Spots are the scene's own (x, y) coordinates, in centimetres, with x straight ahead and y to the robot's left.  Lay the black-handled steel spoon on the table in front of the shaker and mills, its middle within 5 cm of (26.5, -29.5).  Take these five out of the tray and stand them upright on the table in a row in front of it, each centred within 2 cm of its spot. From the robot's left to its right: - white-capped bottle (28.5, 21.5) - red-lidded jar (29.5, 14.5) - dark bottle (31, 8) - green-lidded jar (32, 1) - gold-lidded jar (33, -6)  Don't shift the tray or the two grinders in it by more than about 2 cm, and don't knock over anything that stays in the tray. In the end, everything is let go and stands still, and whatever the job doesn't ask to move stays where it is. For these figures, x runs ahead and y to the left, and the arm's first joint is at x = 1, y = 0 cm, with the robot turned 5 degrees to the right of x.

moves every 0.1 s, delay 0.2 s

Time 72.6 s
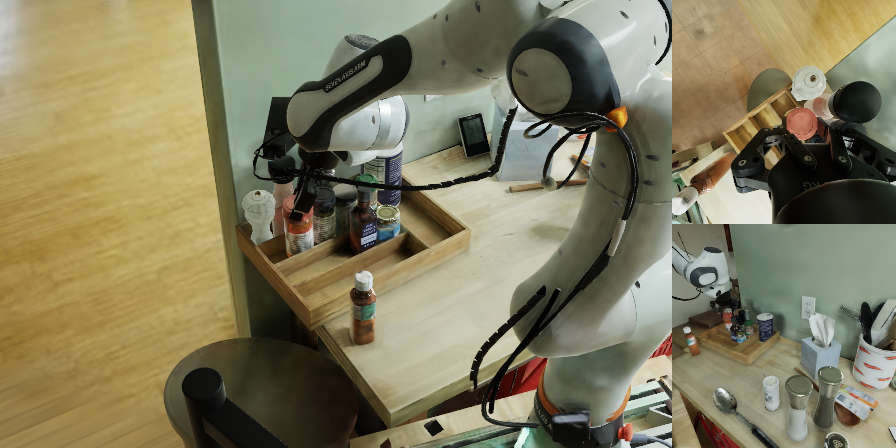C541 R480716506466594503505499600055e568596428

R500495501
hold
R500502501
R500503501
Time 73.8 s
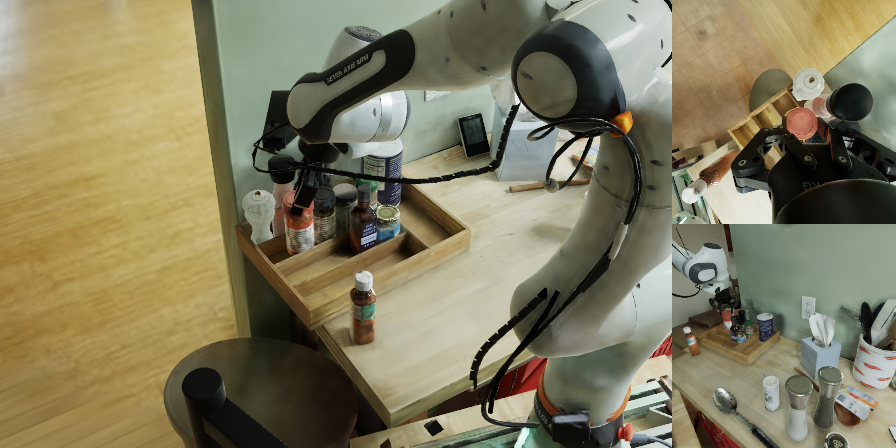C541 R481713505466594502505500600055e569595426

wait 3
R500485500
R500469500
R505460496500499500490
R511456491500498500490
R522466481501496500490
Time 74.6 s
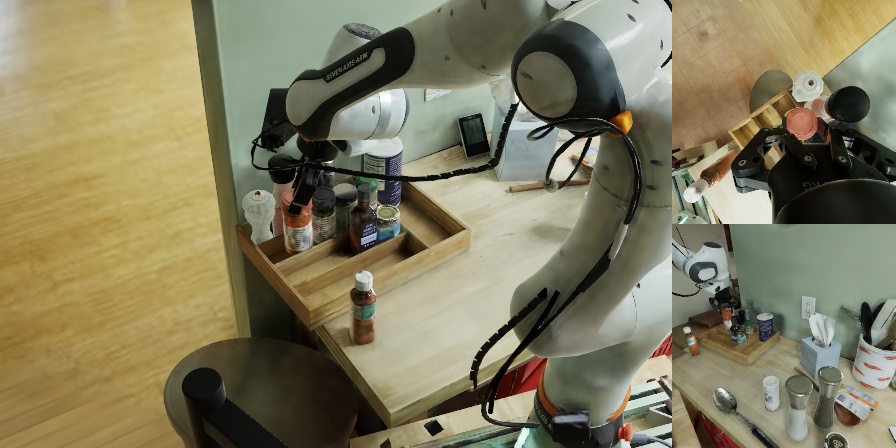C541 R480709506466594501505501600055e570595424

R532478473501493500490
R540490466501492499490
R546497463501491499490
R548499461502491499490
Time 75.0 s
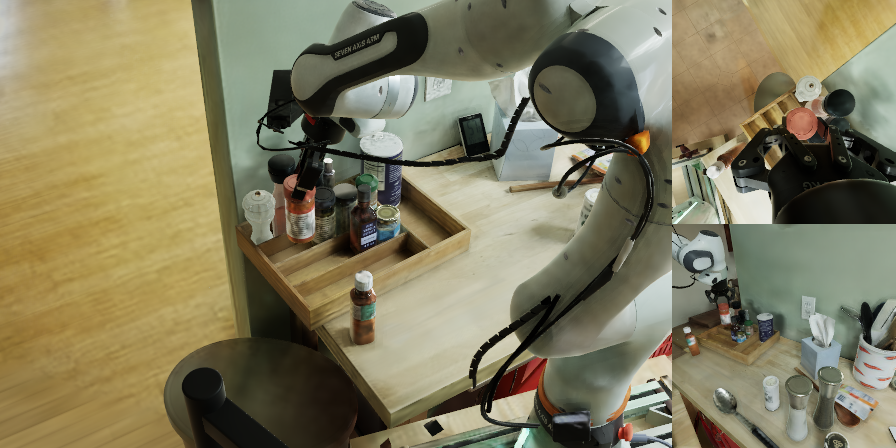C541 R484701501464593499500501600055e573593416

R548498461502491499490
R547498461502491499490
R547497461502491499490
R547497461502491499490
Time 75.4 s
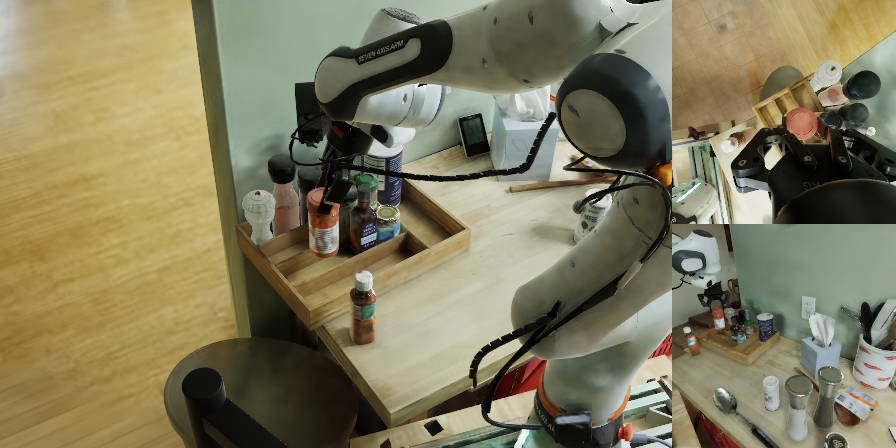C541 R494702493465593495492502600055e578593406

R546497461502491499490
R546498461502491500490
R545498461503491500490
R545501461503491500490
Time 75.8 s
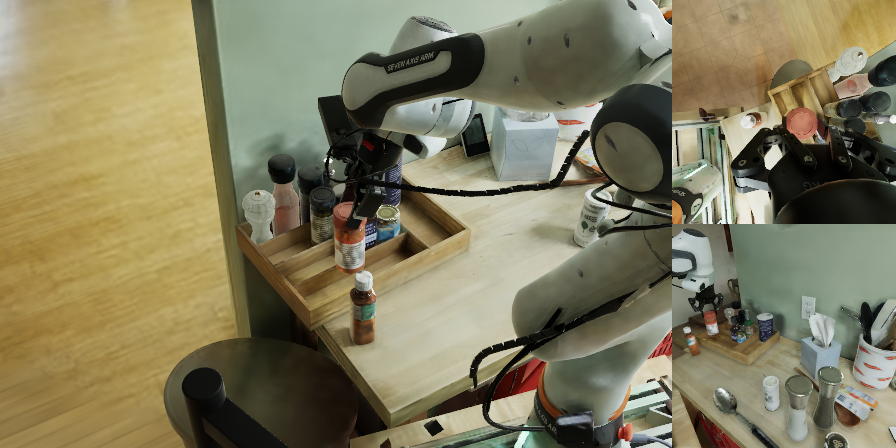C541 R506702482466594491481502598055e585594393

R545503461503491500490
R542512464502491500490
R539520468502492500490
R530518478502494499490
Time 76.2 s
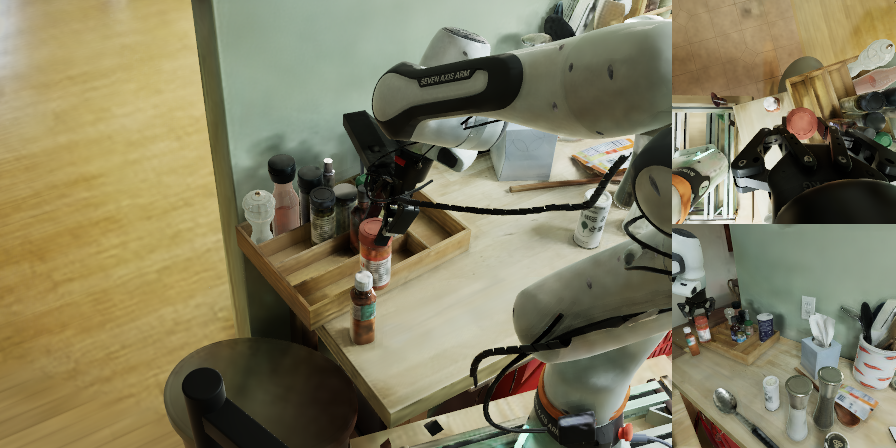C541 R517703472466593488472502596055e591597383

R522522485502497499490
R516523491503499499490
R512524496e496502495
R510522499503500500490e495501497
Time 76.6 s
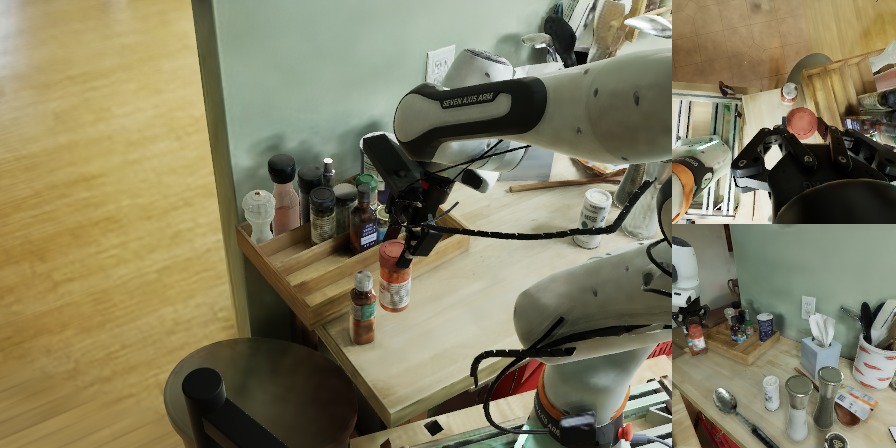C541 R523709466467593486467502594055e595600378

R508520501503500499490
R507518504503500499490
R507517505503501498490
R506516505503501498490
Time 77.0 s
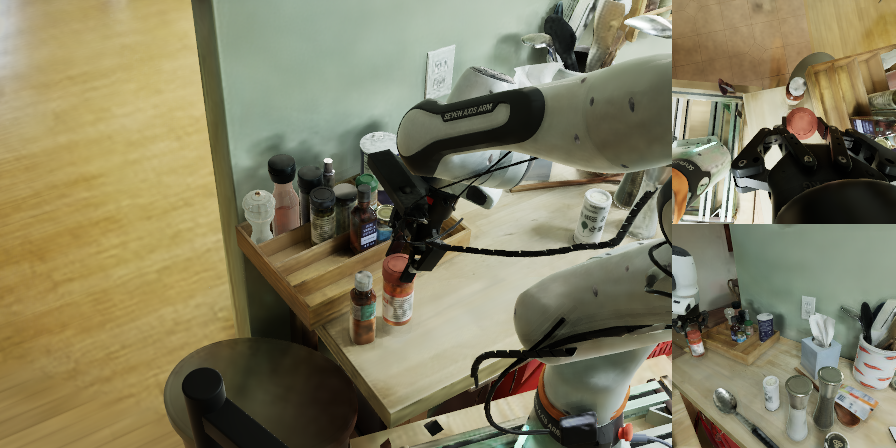C541 R524714464466593486467502594055e594599378

R506516505503500498490
R505515505503500498490
R505514505503500499490
R505511504503500499490
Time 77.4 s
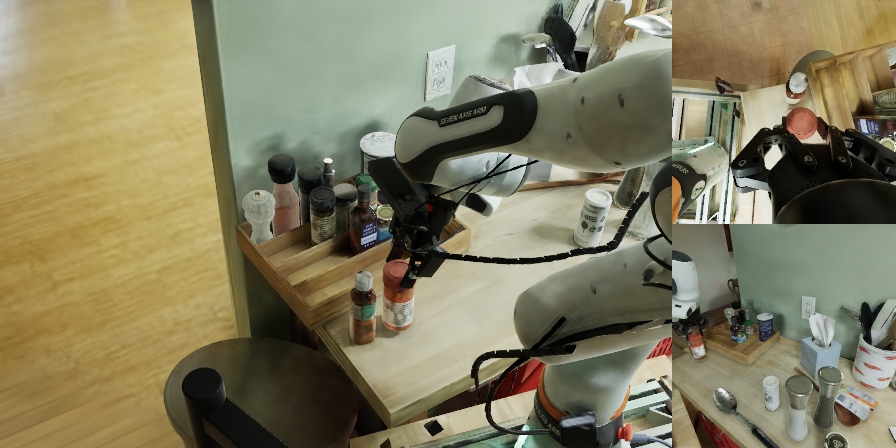C541 R524717464466593486467502594055e593598381

R505509503503500499490e492500498
R505506503503500498490e493501496
R506505504503500498490
R507505506503501498490
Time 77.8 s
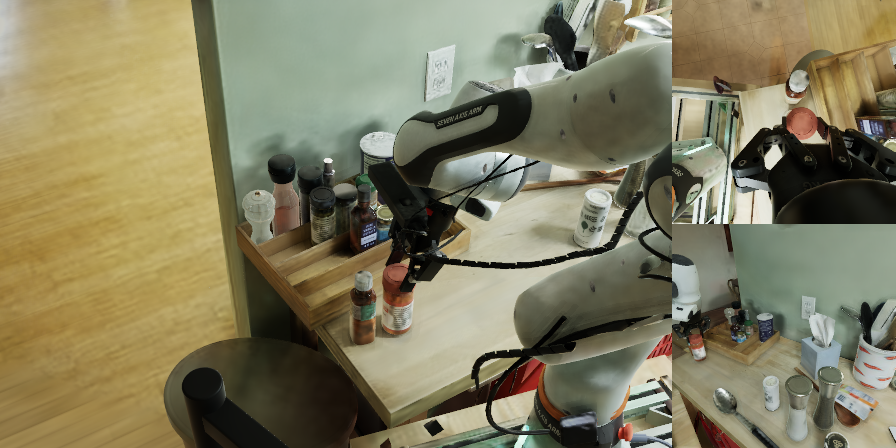C541 R523719464466593486467502594055e592598382

R508504506503501498490
R507504505503501498490
R505503503
R505502502
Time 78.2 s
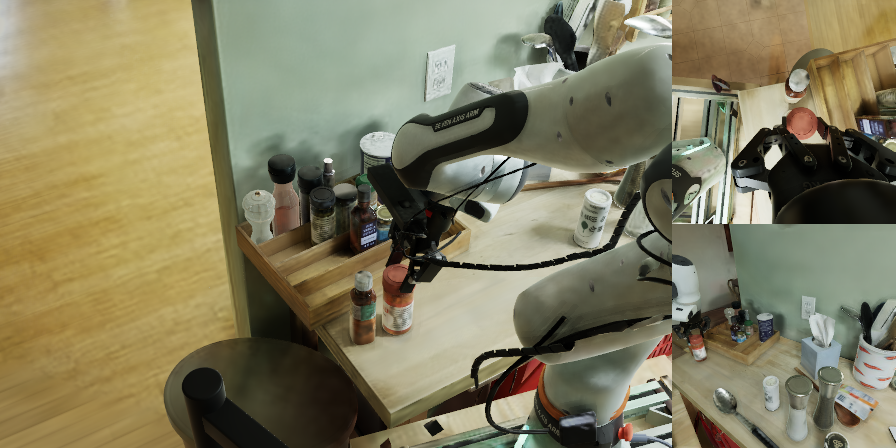C541 R524720465467593487467501594055e591598382

R504502501
R504502500
R503502499
R503502499
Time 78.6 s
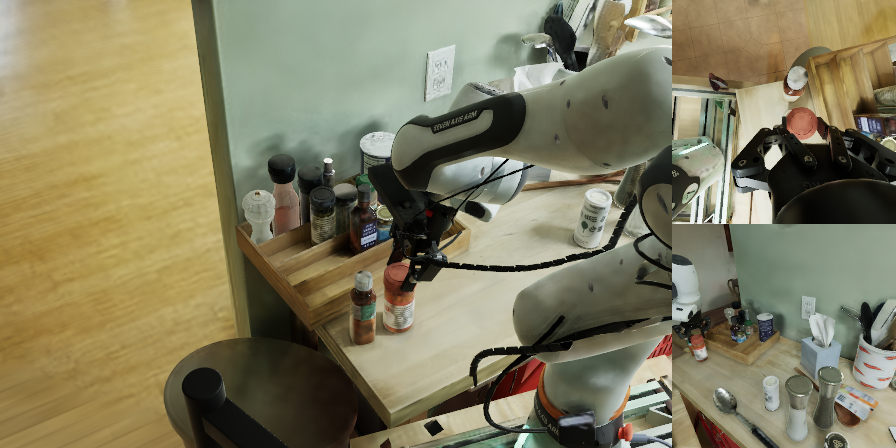C541 R524720465467594489467500595055e591598381

R503502499
R502502499
R502502499
R502502499
R502502499
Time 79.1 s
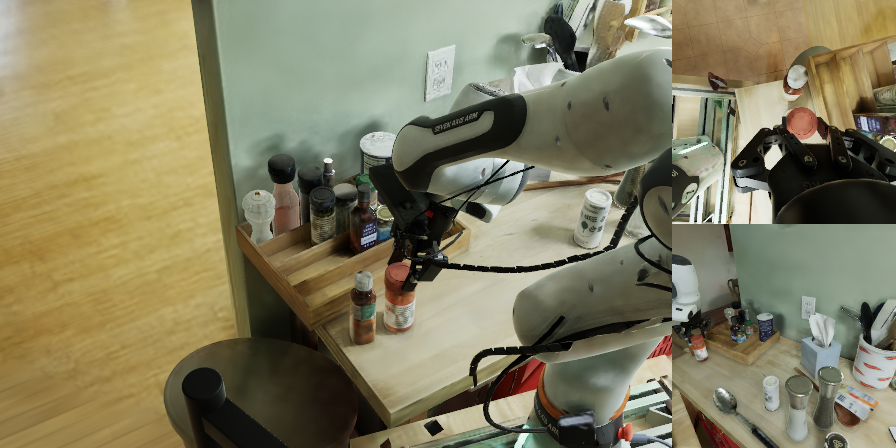C541 R525720466467594489468499595055e591598381

R501502499
R501502499
R501502499
R501502499
R501502499
R501502499499500500521
R501501499499500500521
R501501499499500500521
R499499500500500500513
R496480502
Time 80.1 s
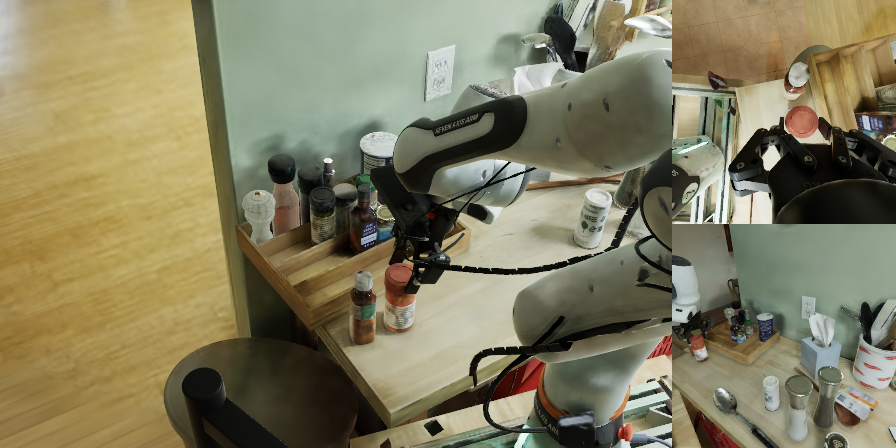C541 R526721465468594489468500595072e591598380

R494463503
R492454511500500499500
R490450518500501497500
R488458528500502494469e482498502
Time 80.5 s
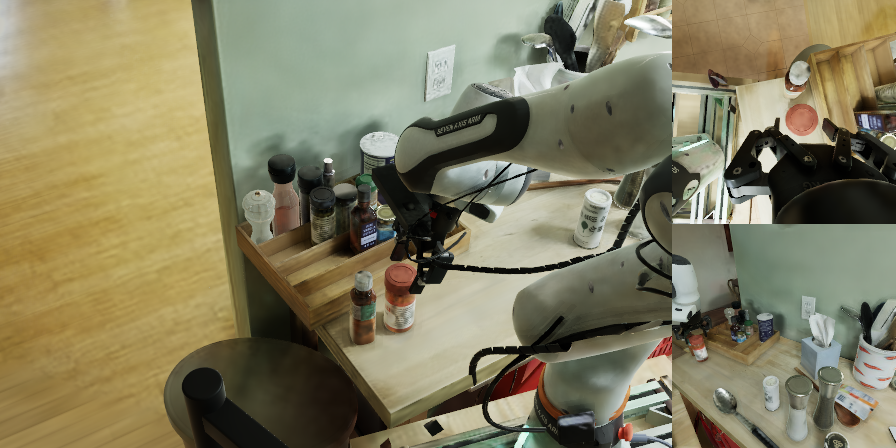C541 R526718466468594490467499594076e591599379

R486467534500503492469e474491519
R484475538499503490473
R481479540498503490483
R479481541497503490492
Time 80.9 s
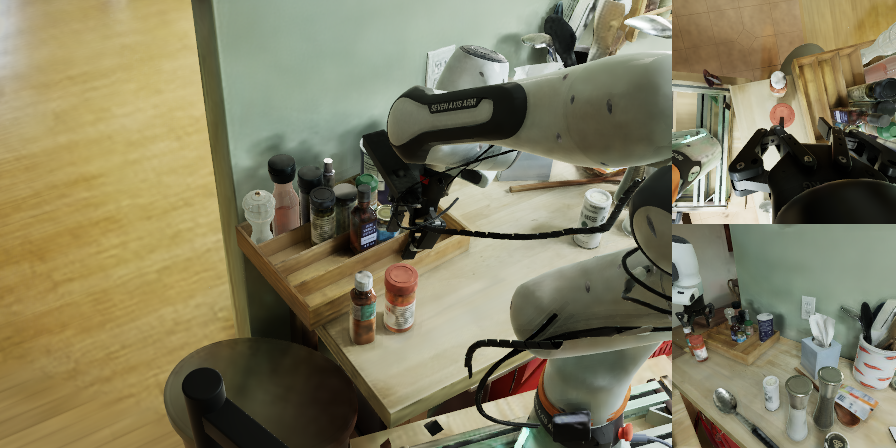C541 R524707476474596496468495595053e587599378

R479481543497503490500
R479483544497504490500
R478485544497504490500
R482489531496503493500
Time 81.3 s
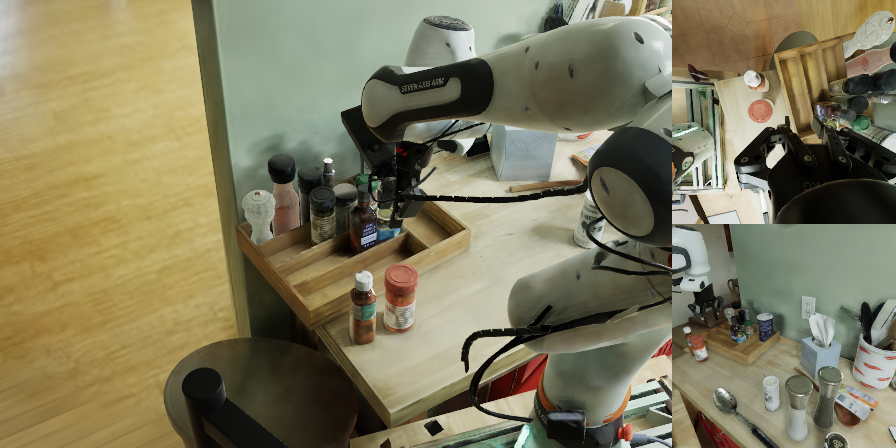C541 R520703487482598499469495595045e581596386

R483493529496503493500
R485495527497503493500
R486495527498503493500
R488495520497503495500
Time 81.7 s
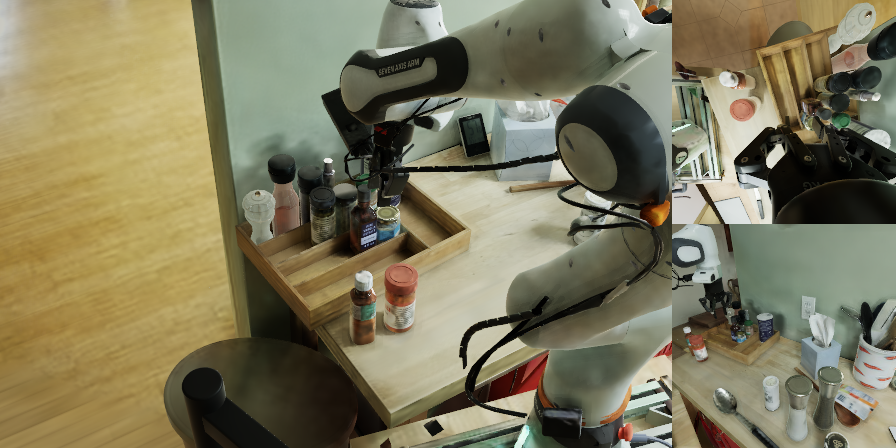C541 R516701498490599500471497595045e576594399

R489497517497503496500
R491498515498503496500
R492498514498503495500
R492498513498503496500
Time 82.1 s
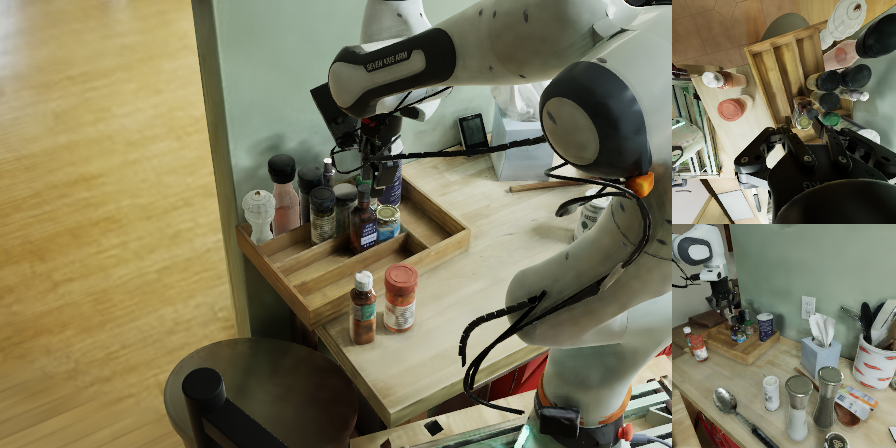C541 R514702503493600501471497596045e574593405

R492498512498503496500
R493498511498503496500
R493498511499503496500
R493498510499503497500
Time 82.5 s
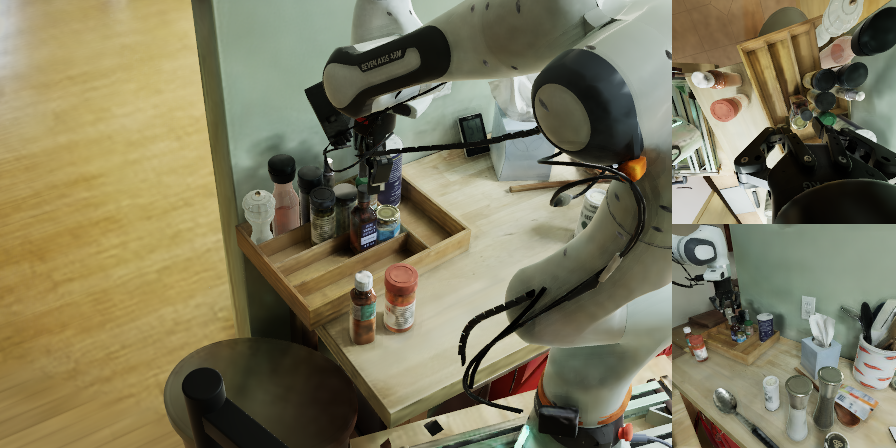C541 R513703506496600501472498596045e573593410

R494496508498502497500
R495495506498502498500
R496495504498502498500
R497494502498503498500
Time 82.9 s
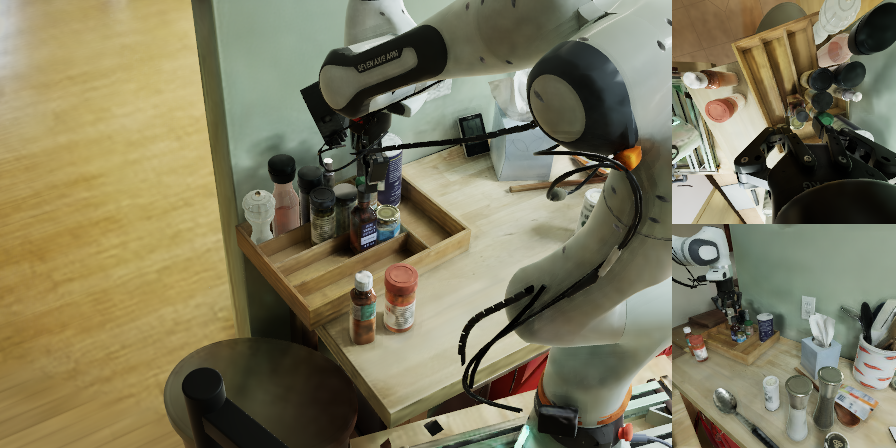C541 R512704509498600501472498596045e572593414

R497494501499503498500
R497494501499502498500
R497495501
R498497501
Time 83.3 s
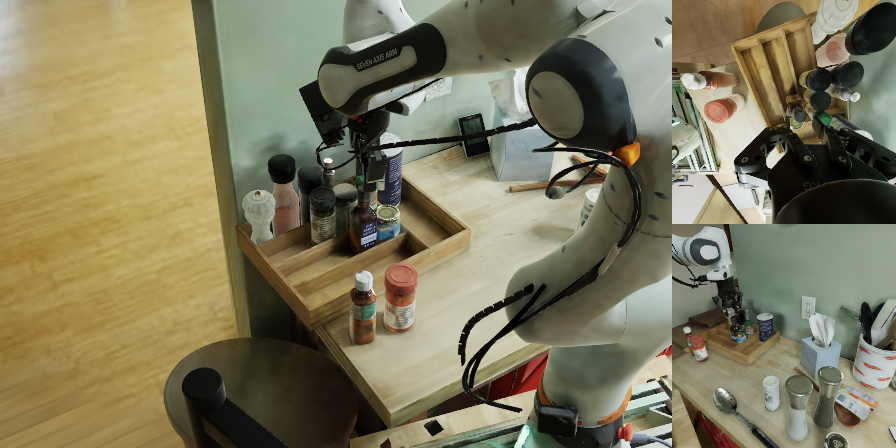C541 R511703509499600501473499596045e572593415

hold
hold
hold
hold
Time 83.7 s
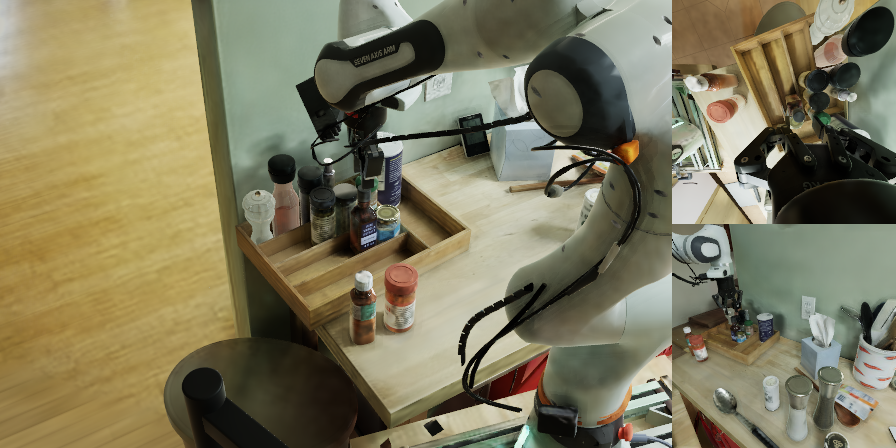C541 R511702509500600500474500597045e572593416

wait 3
R501508499
R501517499
R501525499
R501530500
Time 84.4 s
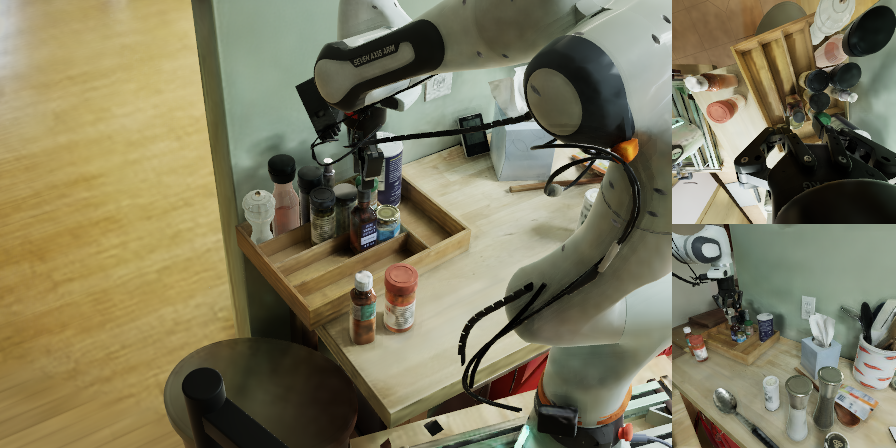C541 R511703509500600500474500596045e572593416

R500527502
R500522502
R500515502
R500510502
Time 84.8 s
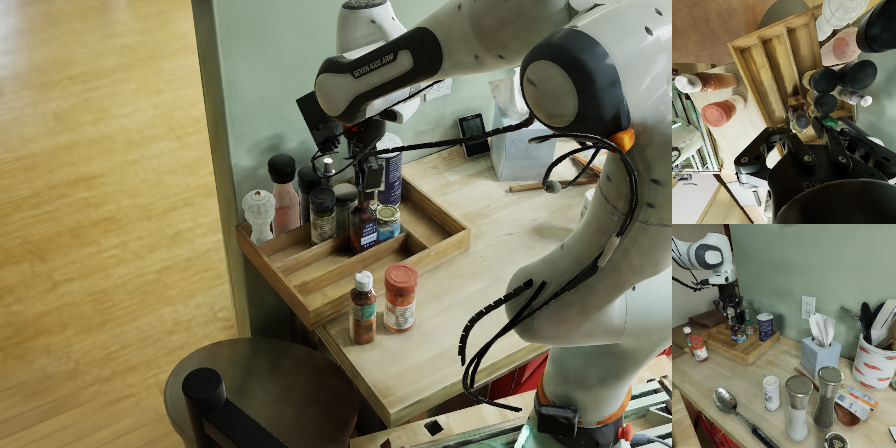C541 R511710509501600498474502596045e572594420

R500506502503501502460
R500504502503501502460
R500504502502500501460
R500504501502500501469
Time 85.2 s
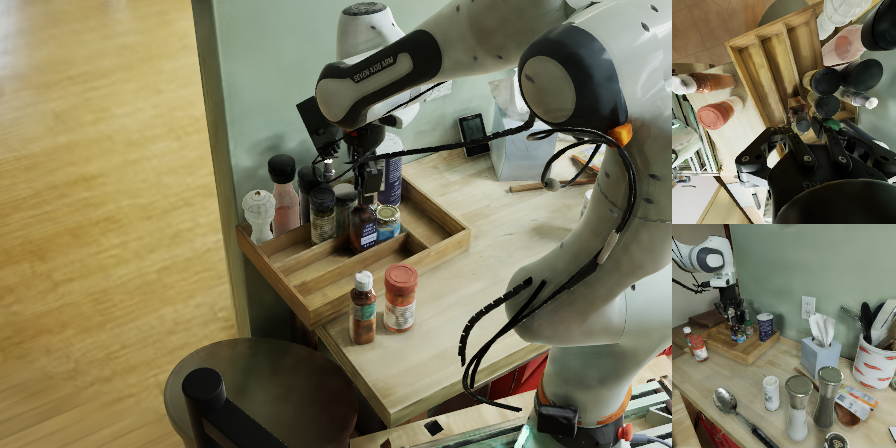C541 R511711509501600498474502596032e571594421

R501503500502500501476
R501503500502500501476
R501497499501500501476
R501491499
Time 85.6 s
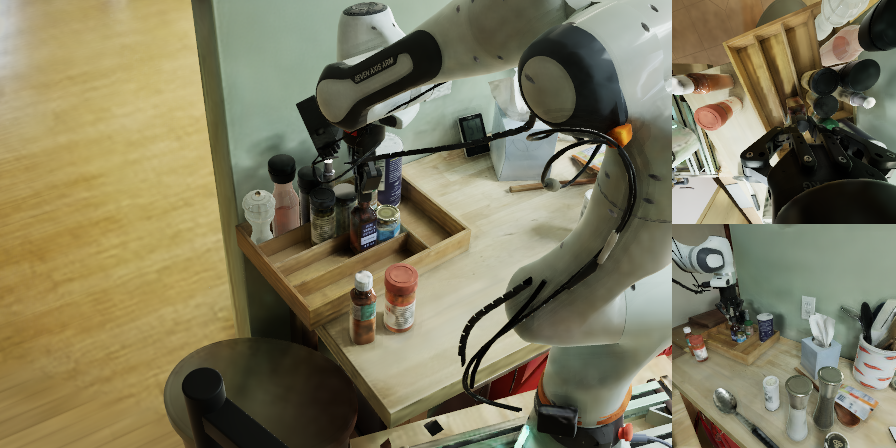C541 R511711509500600499474501597025e571594421

R501486499
R501480499
R501481499
R501482499
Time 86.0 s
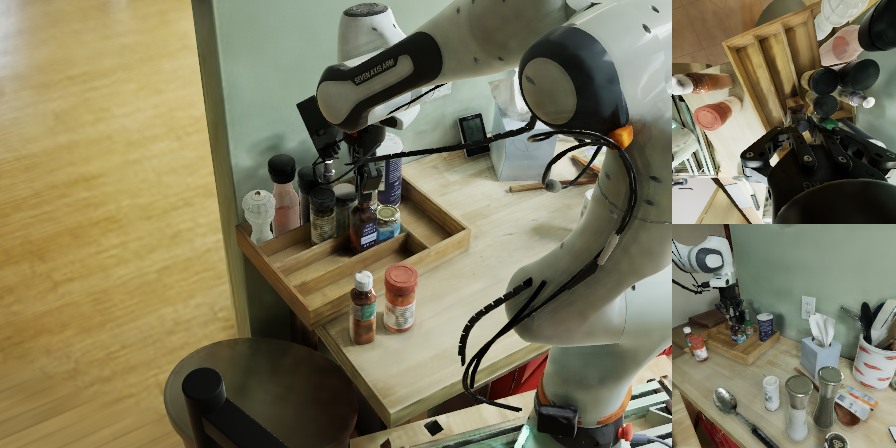C541 R511711510500600500474500597025e571594420

R500483498
R500485498
R500485498
R500485498
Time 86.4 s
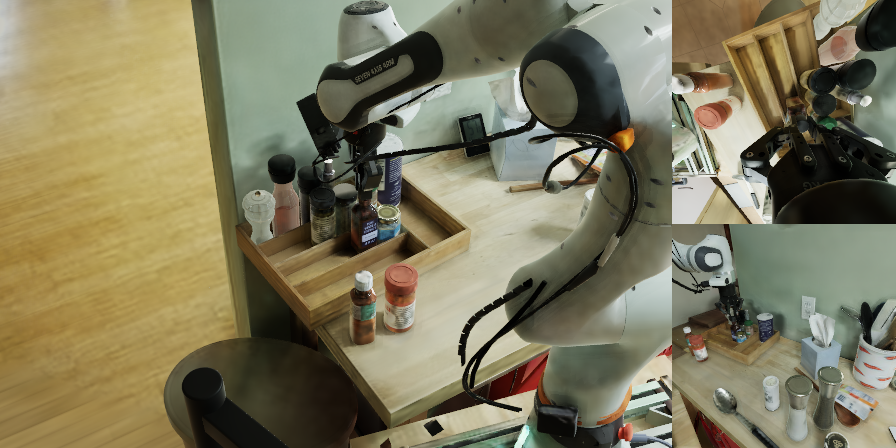C541 R511710510500600501474499596025e572594419

R500487499
R500490499
R500495500
hold
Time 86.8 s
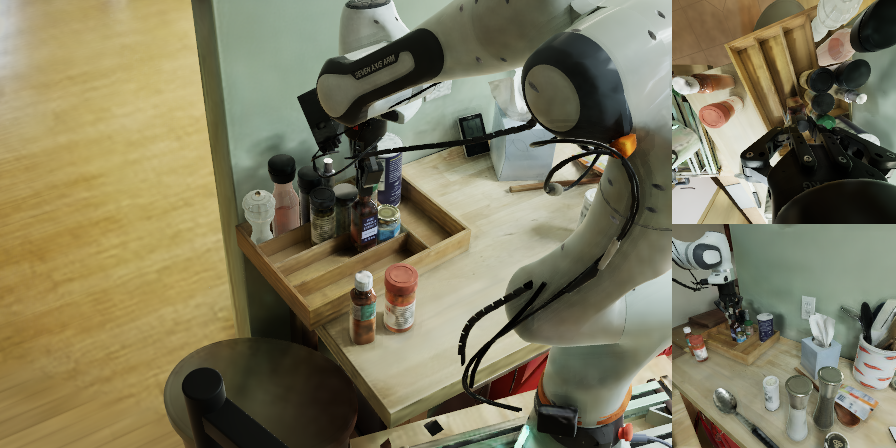C541 R511706509500600501475499597025e572593417

R499502500
R498503500
R498503500
R498503500
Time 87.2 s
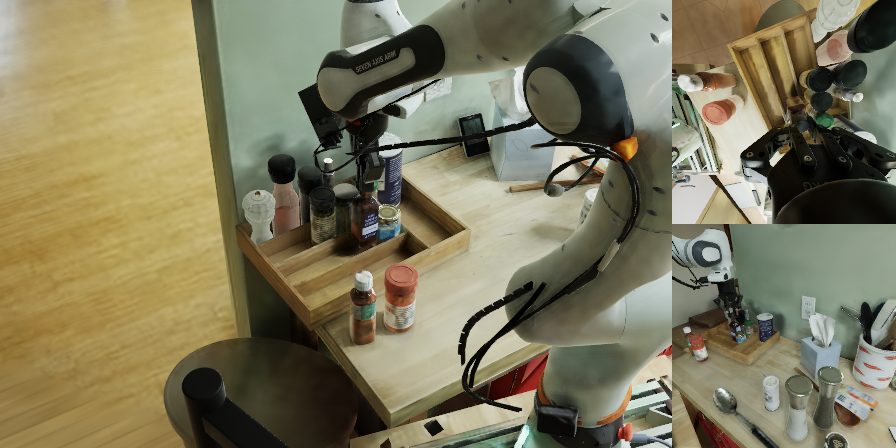C541 R511705509500600500474500597025e572593417

R498503500
R498503500
R498502500
hold
hold
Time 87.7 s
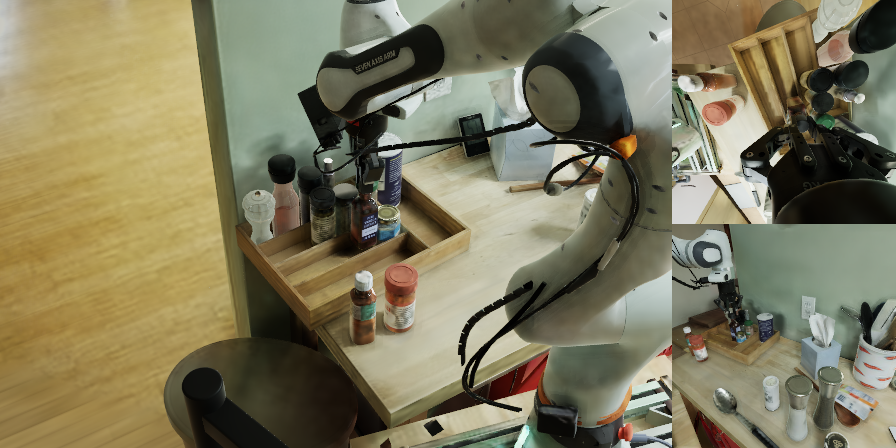C541 R511706509499600499474501597025e572593417

hold
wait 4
R501484500
R501469500
R504461495
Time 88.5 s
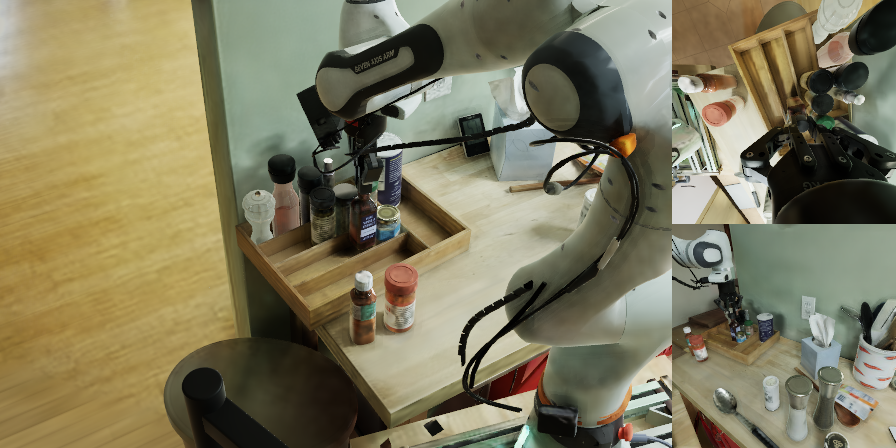C541 R510706509499600499474501596025e572593417

R508458488
R515470475
R521482464
R528493458
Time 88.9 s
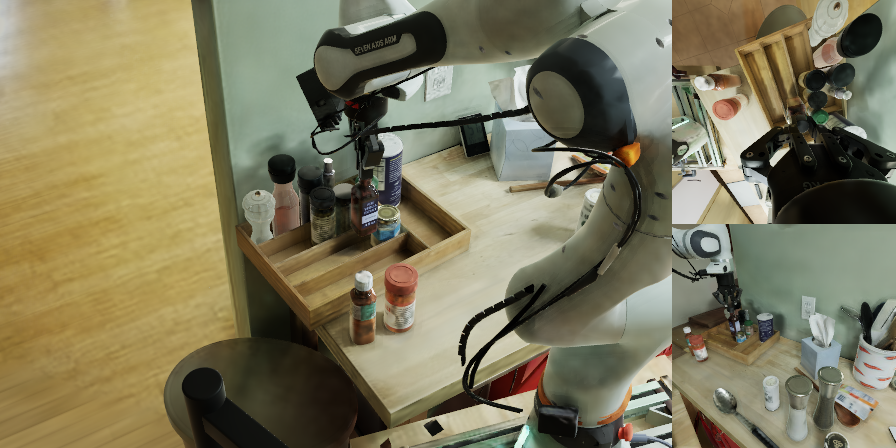C541 R511695508500600499474501597025e573593412

R534500454
R539503454
R541503455
R541504456
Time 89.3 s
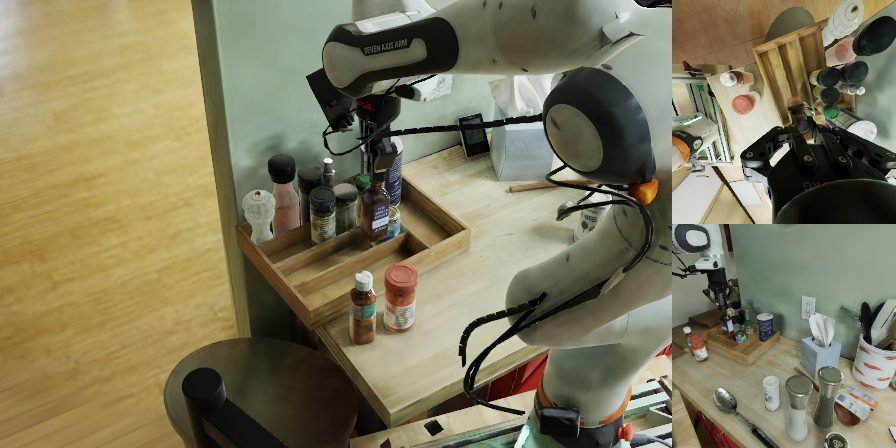C541 R516693499499600498474502596025e575593401

R541504457
R541506458
R541508459
R538517462503501500490
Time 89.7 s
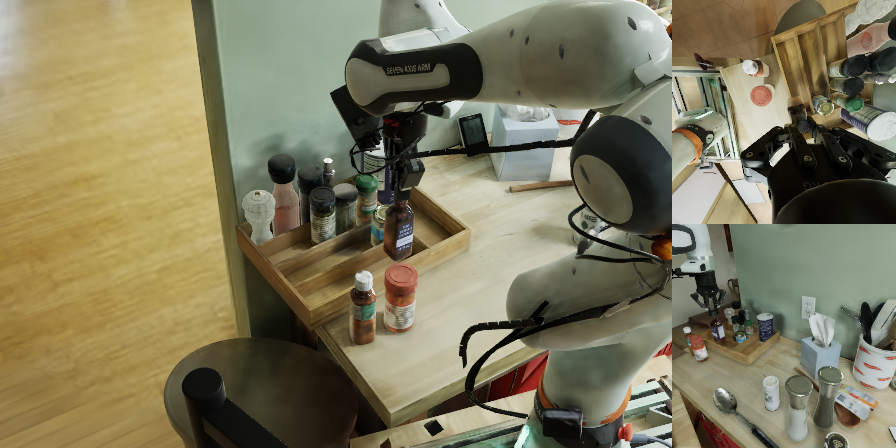C541 R528694486500600497474503596025e579597385

R534525466503501500490
R525522476
R518526485503500501490
R512527493503500502490
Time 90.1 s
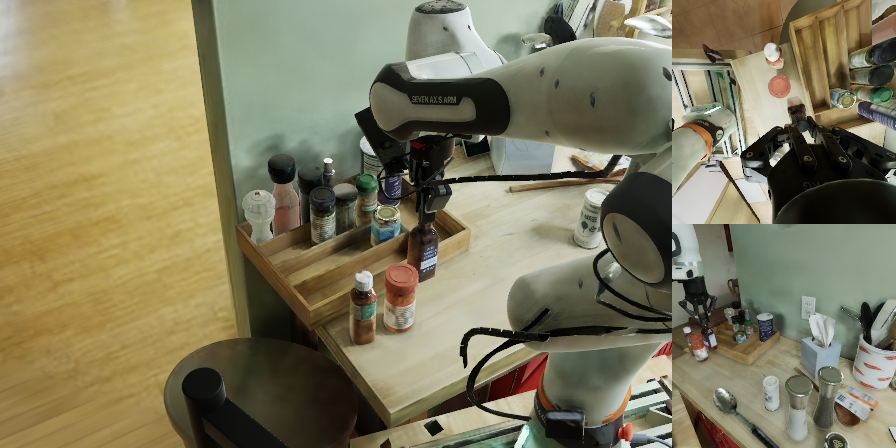C541 R536699476501600497474503596025e583601374

R509528497503500502490
R508526499503501501490
R506523501503501501490
R504520503504500501490
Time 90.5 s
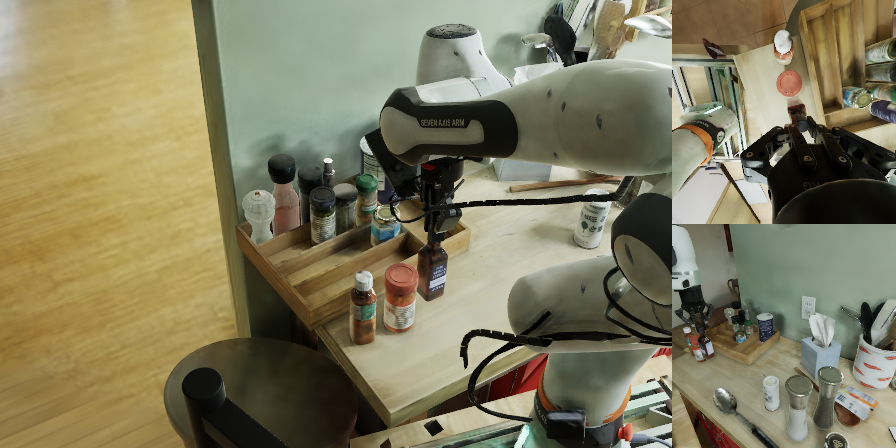C541 R539705474500600497474503596025e585602371

R502519503503500501490
R502518503503500500490
R501517503
R501517503
